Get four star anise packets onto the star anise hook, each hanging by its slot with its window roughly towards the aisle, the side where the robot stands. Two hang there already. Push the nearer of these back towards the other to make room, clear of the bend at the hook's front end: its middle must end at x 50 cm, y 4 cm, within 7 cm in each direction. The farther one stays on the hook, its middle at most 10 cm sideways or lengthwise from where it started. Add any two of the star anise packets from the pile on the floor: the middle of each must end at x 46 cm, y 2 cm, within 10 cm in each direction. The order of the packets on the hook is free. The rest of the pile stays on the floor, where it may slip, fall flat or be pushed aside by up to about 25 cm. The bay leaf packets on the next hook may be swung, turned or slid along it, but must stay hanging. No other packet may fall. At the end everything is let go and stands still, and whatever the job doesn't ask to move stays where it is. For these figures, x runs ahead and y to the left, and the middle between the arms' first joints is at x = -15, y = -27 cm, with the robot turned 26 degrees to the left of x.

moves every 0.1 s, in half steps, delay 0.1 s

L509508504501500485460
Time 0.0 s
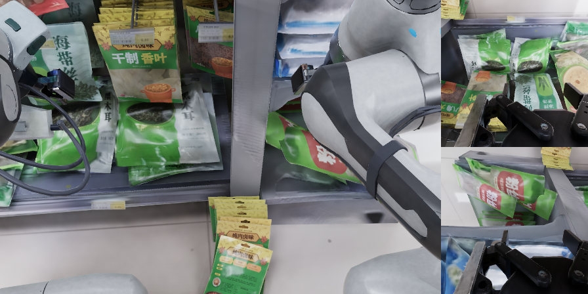C552 R550643395499589546401504490088e582598249 L425640388498588548400501493087e451597240

L519516510502498471460
L536526517502496444460
L553534525502496426465
L564538531502496414479
L571538536499494408491
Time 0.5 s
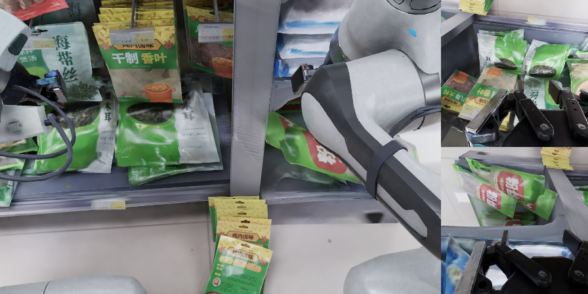C552 R550643395499589546401504490088e582598249 L429644389520585548404528490042e445595241

L573536535496492405500
L571534536492492406500
L569532534488490406500
L569530534484490407500
L568530532480488408500
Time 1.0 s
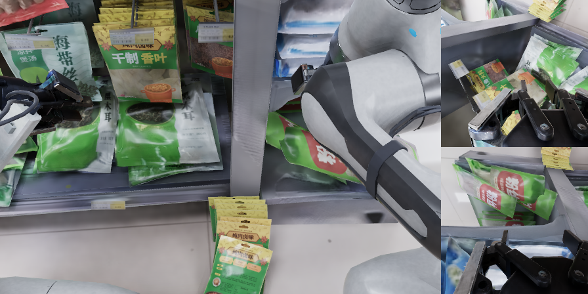C552 R550643395499589546401504490088e582598249 L442651394564561547440578482037e427592249

L568532532476488409500
L570534532474490409500
L574534531473490412500e412484603
L578534530469492413500e415484619
L580534530467494413500
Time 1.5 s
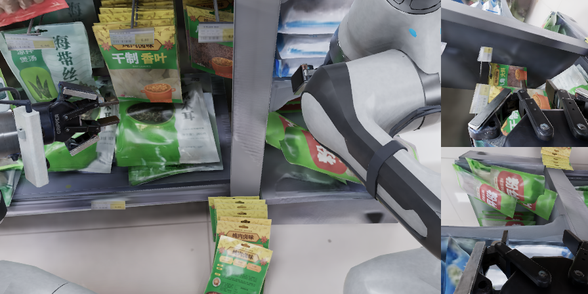C552 R550643395499589546401504490088e582598249 L455657399586520546497594465037e408590264

L583534533465494413500
L583534535465494413500
L587530541465492413500
L583526545463492414500
L579516553463490412500
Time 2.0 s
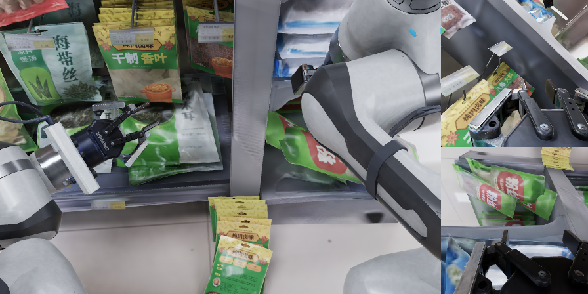C552 R550643395499589546401504490088e582598249 L471665404584481550548569445037e392593290

L573504556462488410500
L564488558463486406500
L555478558464484401500
L537470556470484406500
L524470552473484414500
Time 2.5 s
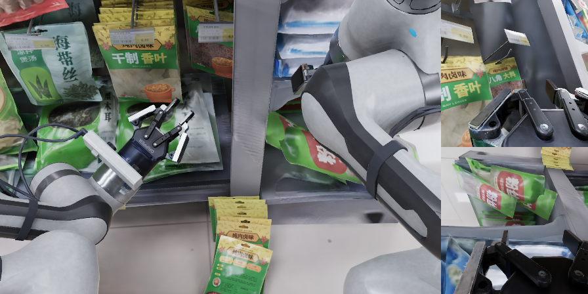C552 R550643395499589546401504490088e582598249 L485668411568459561573526437037e378610314

L518452566485486440500e453676547
L517436578496488464500e476624540
L527418596507486484500
L542410610512488497500
L563414609511484504500
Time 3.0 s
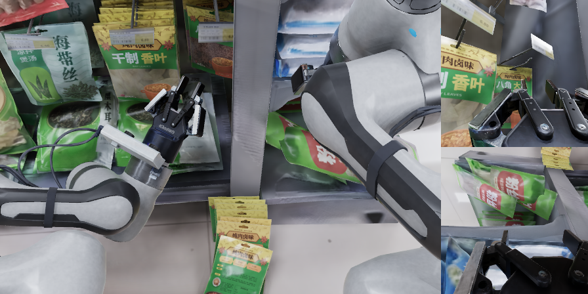C552 R550643395499589546401504490088e582598249 L489660422546445569580493441037e370634325

L576422606509480504500
L570442606506470499500
L553458605503462493500
L525476607497460484500
L507488607491460479500
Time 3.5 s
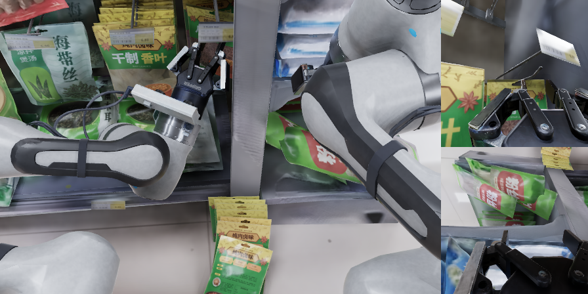C552 R550643395499589546401504490088e582598249 L501646442537441572589500454037e379636344

L490496606487468478500
L484500604485474479500e536560554
L481500602486478483500e536538545
L483496600489480486500
L490492588492482491500
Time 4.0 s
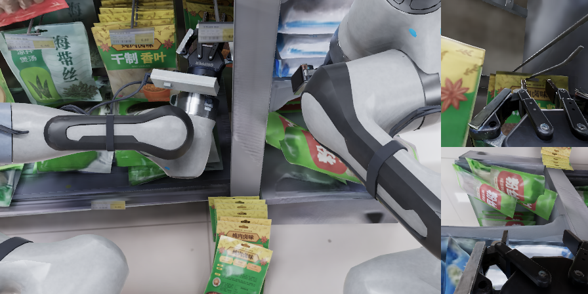C552 R550643395499589546401504490088e582598249 L501646459521443580594490468037e386643355

L493492579492484493500
L495494554492488493500e525510523
L497496533495492495500e516510515
L501494487499498496500
L502494453501504496500
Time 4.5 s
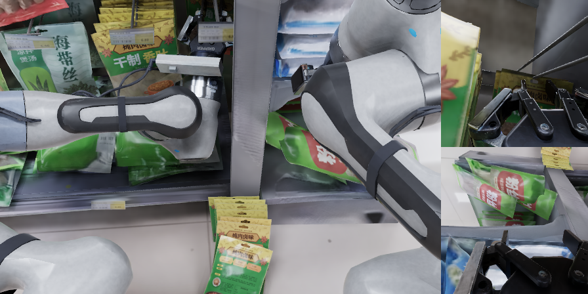C552 R550643395499589546401504490088e582598249 L500646471514445583596487475037e391643360

L506494405507510503500
L505492362514516507500
L495494333516532515500
L484498323514546519500
L460516335507548515500
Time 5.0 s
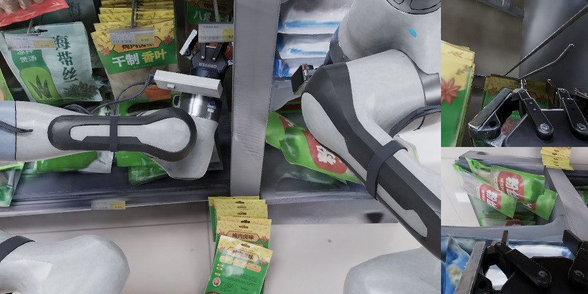C552 R550643395499589546401504490088e582598249 L503646458522442579594491467037e388643356

L440534347500546510500
L433554371487534495500e433462369
L437564387476526483500e443490386
L457552413473516477500
L472538435474510473500
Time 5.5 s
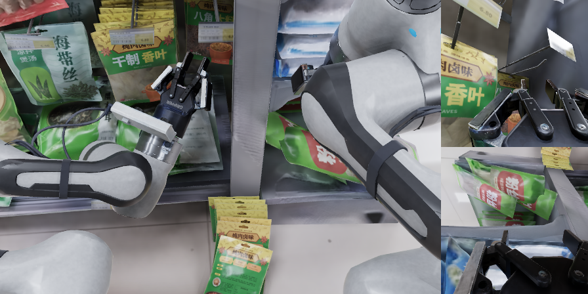C552 R550643395499589546401504490088e582598249 L490656433541446573583489446037e373634333

L491514457484508481500
L498500474493506485500
L501492485498504490500
L501490487498502492500
L502490489499502494500
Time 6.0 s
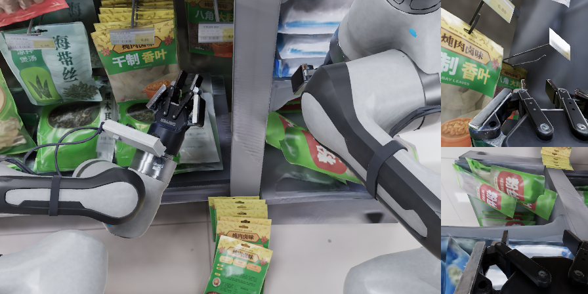C552 R550643395499589546401504490088e582598249 L488661428540449577580479444037e371635327

L502490489499502494500
L500490490
L498490492
L497490495
L498492498
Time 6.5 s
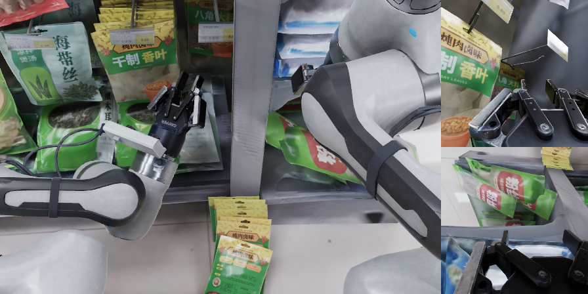C552 R550643395499589546401504490088e582598249 L488660426539449577579476444037e370635327

L498494500
hold
hold
hold
hold
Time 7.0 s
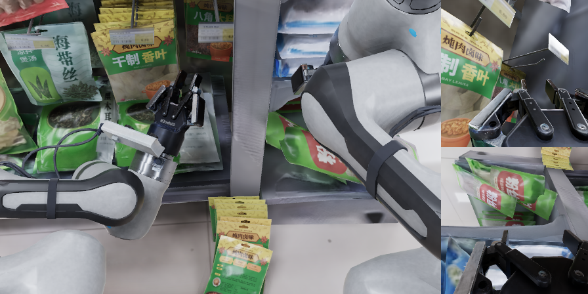C552 R550643395499589546401504490088e582598249 L488659426538449577579475444037e369637325

hold
hold
hold
hold
hold
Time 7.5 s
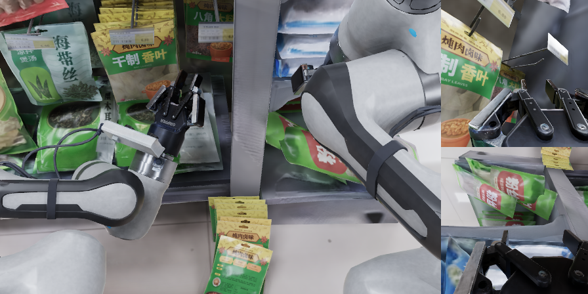C552 R550643395499589546401504490088e582598249 L488659426539449577579476444037e369637325

hold
hold
hold
hold
hold
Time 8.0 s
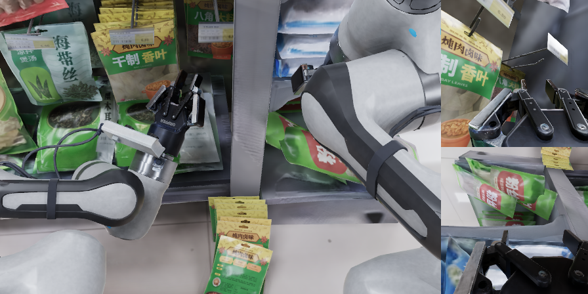C552 R550643395499589546401504490088e582598249 L488659426539449577579476444037e369637325

hold
hold
hold
hold
hold
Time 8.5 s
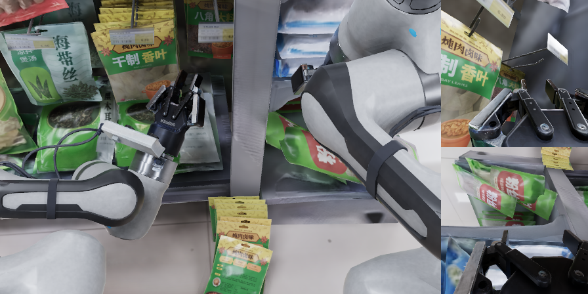C552 R550643395499589546401504490088e582598249 L488659426539449577579476444037e369637325

hold
hold
hold
hold
R503494497 L504502483509504512500
R507490494 L507500468518506525500
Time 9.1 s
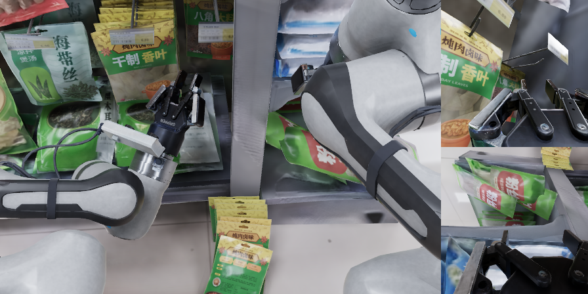C552 R550643395499589546401504490088e582598249 L488659426539448576579477444037e370636325

R516476488 L512502442532510542500
R526462480 L511506426541512557500
R539442471 L514512413547514568500
R550426465 L517516406551516575500
R559416459 L524516405554518578500e542370438
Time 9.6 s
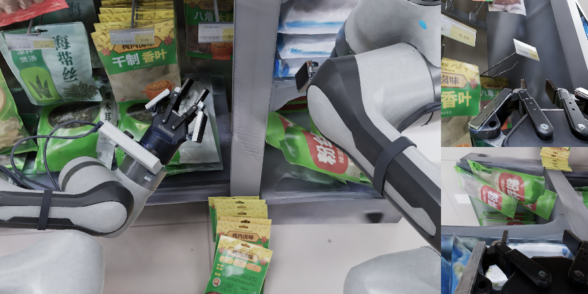C552 R552640394498589545401503490088e583599249 L492659416560445559576515437037e371627322

R564412455 L532518403556518580500e552368440
R566414455 L533522409558518578500
R564418455 L532528413557518576500
R557426461 L530532422557520576500
R552434464 L528536429557520576500
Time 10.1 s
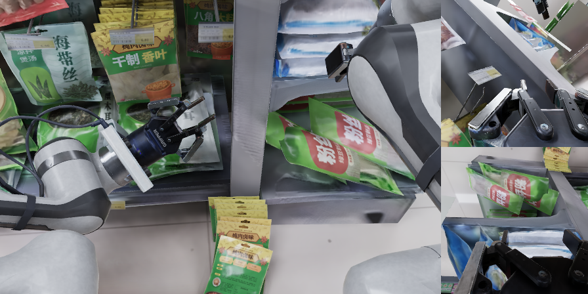C552 R560626387497589546401502489088e584604245 L498660402588464531548571448037e379608313

R543450472 L525538435557522576500
R536462476 L523540438557522576500
R527476482 L522542442557524574500
R521484485 L521542446559526573500
R518488488 L520542451556530572500
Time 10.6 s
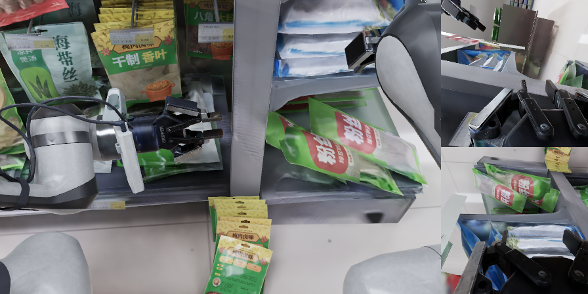C552 R565619384497589546401502489088e585606243 L503663393600502509500598482037e393590304

R518490488 L520538453556530570500
R516490490 L521538455554534568500
R511492494 L523540454552536569500
R505496497 L524544452546536570500
L525548454542538571500
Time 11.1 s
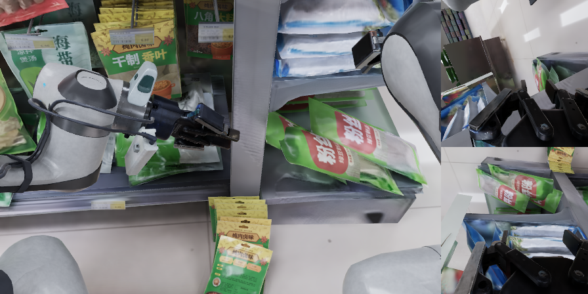C552 R567618383499589546401504490088e584607243 L509667386589546496457586529037e404583295

L524558452538538572500
L523566454536540574500
L521574455533542575500
L521580457529542578500
L520586461525542578500
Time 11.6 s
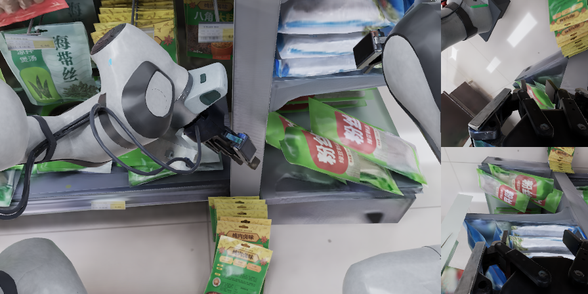C552 R567617382499588547401504490088e584607242 L516673378561579494442550564037e414578291

L519588467522542581500
L520596469518544582500
L518600470512544583500
L522606469506546585500
L524610470500546586500
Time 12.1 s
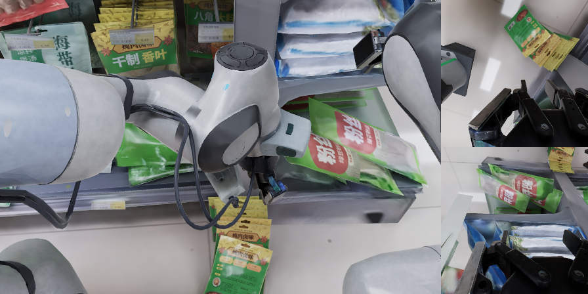C552 R567617382499588547401504490088e584607242 L523687368510600502458502591037e436573296

L536616470493548583500
L546620468487550583500
L559626469479552580500
L565632472472552580500
L570638481461554576500
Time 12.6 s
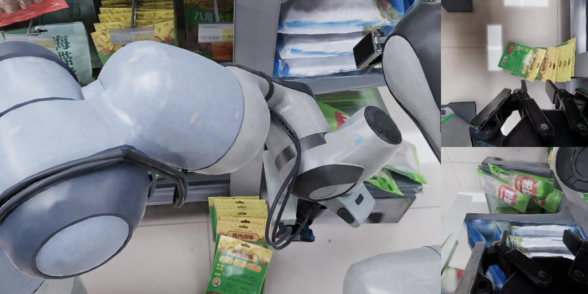C552 R567617382499588547401504490088e584607242 L532706359463593506498493600037e467577311

L567640490453552574500e720674618
L556644504444548571500e699704615
L546646513437544569500
L523650522432538566500
L504652526428534567500
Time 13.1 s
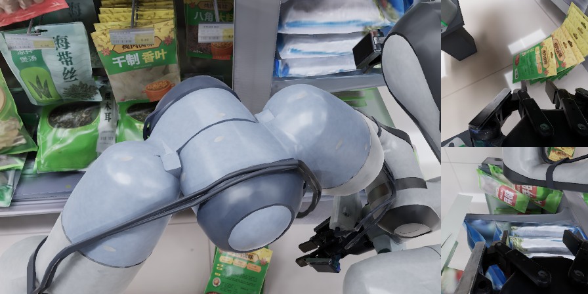C552 R567618383499589546401504490088e584607243 L543726355432573503530524592037e501600327

L476646520428530567500
L458638513430528566500
L447618503438524563500
L443596494447522557500
L451568490459516546500
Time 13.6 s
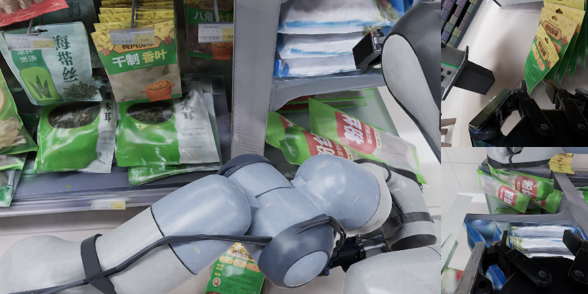C552 R567618383499589546401504490088e584607243 L539753358408538497529575559037e519649333

L457544491469512537500
L472518496481508527500
L482502502491504516500
L488494503496500511500
L487488505498500511500
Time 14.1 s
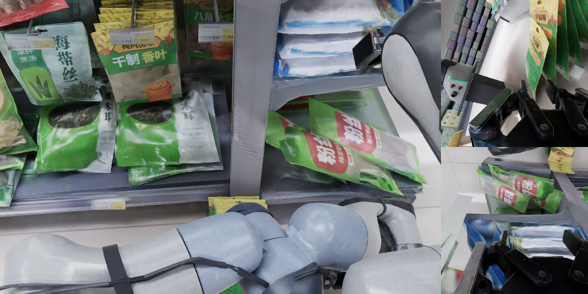C552 R567618383499589546401504490088e584607243 L534762356403523499520588544037e519673328

L483490506498500511500
L480494502498500511500
L482502500500500508500
L485504499499500506500
L494502499
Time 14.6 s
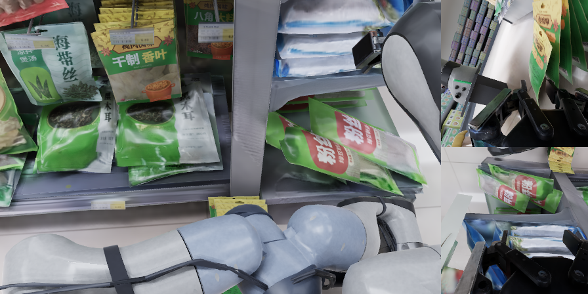C552 R567618383499589546401504489088e584607243 L533760357402520498517589543037e518674328

hold
L504498501
L504496501
hold
hold
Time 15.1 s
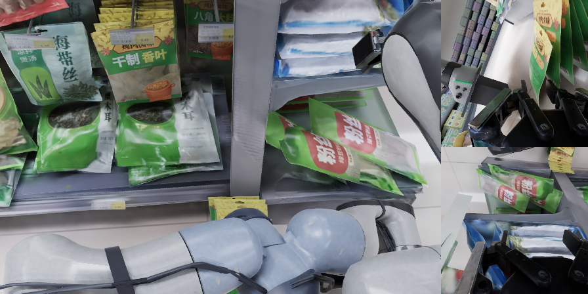C552 R567618383499589546401504489088e584607243 L533761357402519498516589543037e518676327

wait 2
L488502503500504500500
L481506506500508500500
L469510507498510500500
L459508507498508500500
L450504505
L446498504
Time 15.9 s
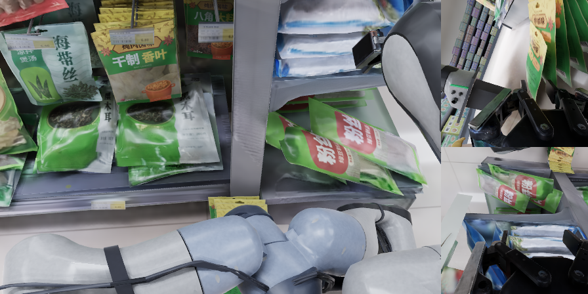C552 R567618383499589546401504489088e584607243 L530763358402518503517589542037e519674328

L445494502
L444492498
L458490495
L472490492
L482490492
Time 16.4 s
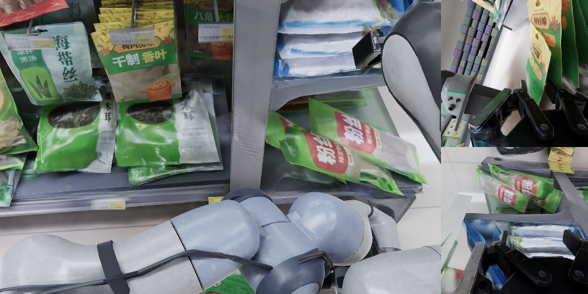C552 R567618383499589546401504489088e584607243 L522765359401517503516590540037e519666332

L488492490
L490494490505500495500
L490494492505500495500
L488492490
L485494489
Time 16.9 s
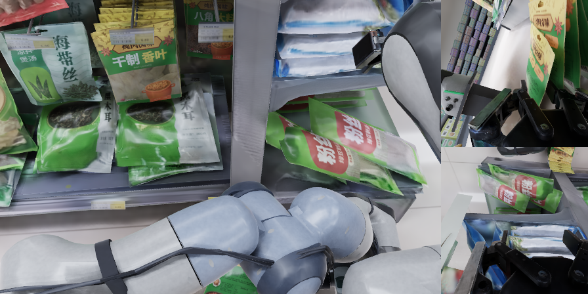C552 R567618383499589546401504489088e584607243 L523764360402519504518589542037e519663333

L481500488
L483506489
L488508492
L495506495
L500504500
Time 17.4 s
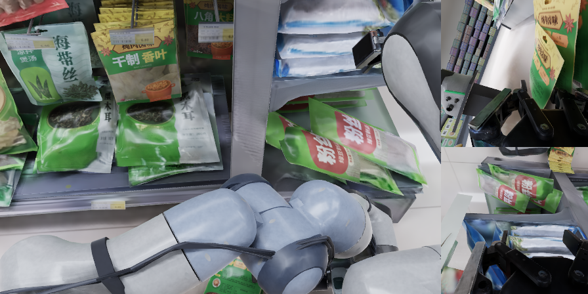C552 R567618383499589546401504489088e584607243 L520763358402519503518589542037e519659334

L504504501
L505504503
L504504501
L504504501
L504504501
L504504501
L504504501
L504504501
L502502502
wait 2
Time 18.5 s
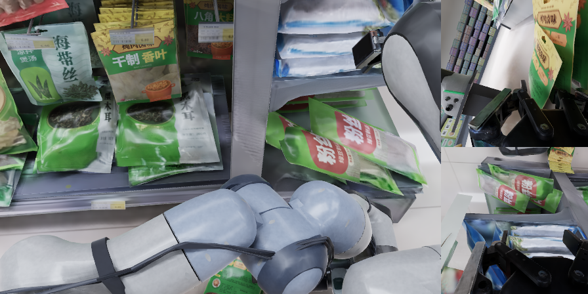C552 R567618383499589546401504490088e584607243 L521763358402519503519589542037e519660334

hold
hold
L500496500
L500496500
hold
hold
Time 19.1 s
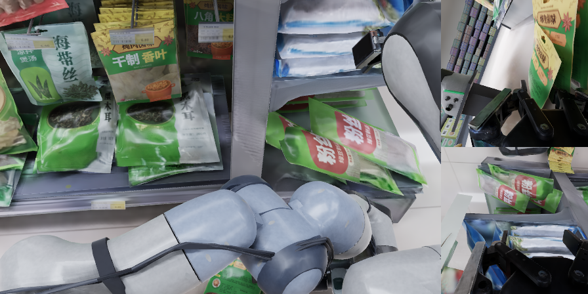C552 R567618383499589546401504490088e584607243 L521764358402519503518589542037e519660334

hold
hold
L500498498498500500462
L500498498498500500462
L500496498498500500462
L500494498498500500477
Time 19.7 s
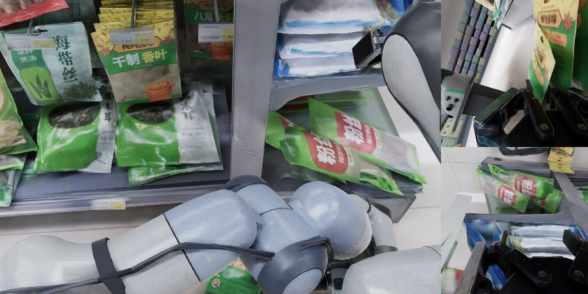C552 R567618383499589546401504490088e584607243 L521763358402519503518589542023e519660334

L497476495498500500491
L496456491498500500494
L492434491500500500495
L487416495500500500495
L480412500
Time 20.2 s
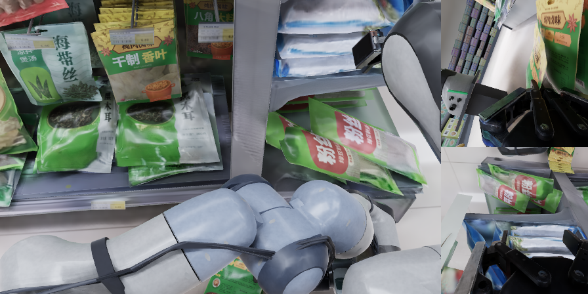C552 R567618383499589546401504490088e584607243 L521760358402518504518589542004e519658334

L476414503
L474436502
L473458500
L472476496
L476486493
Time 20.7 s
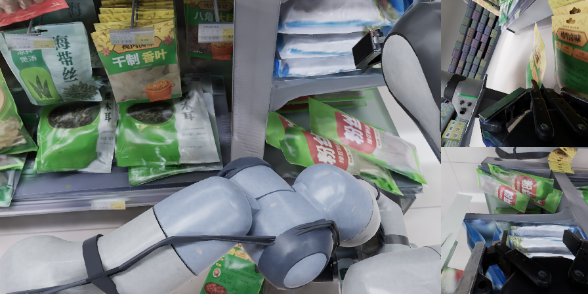C552 R567618383499589546401504490088e584607243 L521750359402518505518589542004e518648334

L478490493
L482490494
L485490495
L486492493
L486496493
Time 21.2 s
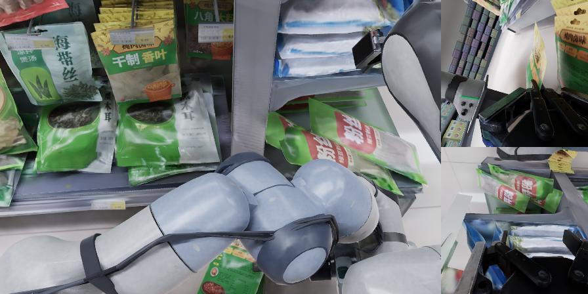C552 R567618383499589546401504490088e584607243 L520749359402518504518589542004e518646335

L490500490
L494504491
L498506492
L501506496
L503504497
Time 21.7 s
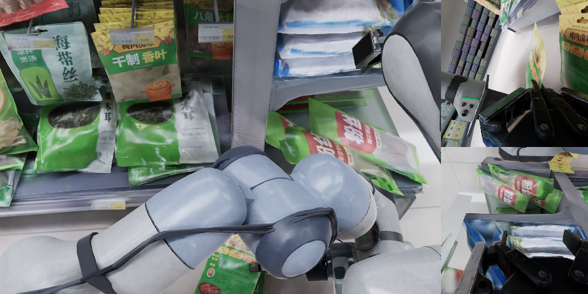C552 R567618383499589546401504490088e584607243 L518748358402518504518589542004e517643336

L504504499
L504504499
L504504499
L504504501
L504502501
L504502501
L505502503
L503502503
L502502502
hold
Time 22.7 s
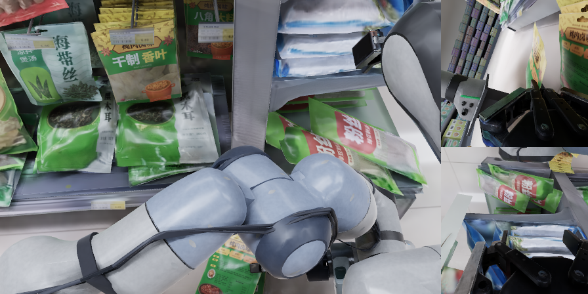C552 R567618383499589546401504490088e584607243 L518748358402519503518589542004e517643336

hold
hold
hold
hold
hold
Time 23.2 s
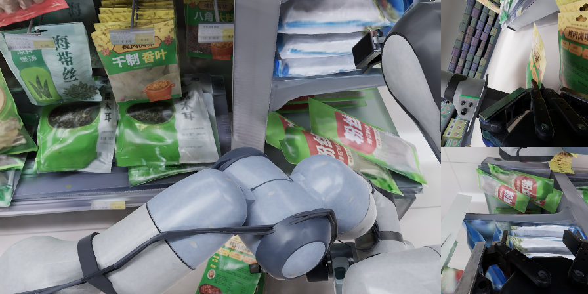C552 R567618383499589546401504490088e584607243 L518749358402519503518589542004e517644336

L500496500
hold
hold
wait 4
L507474492500494490495
L513450485502488481495
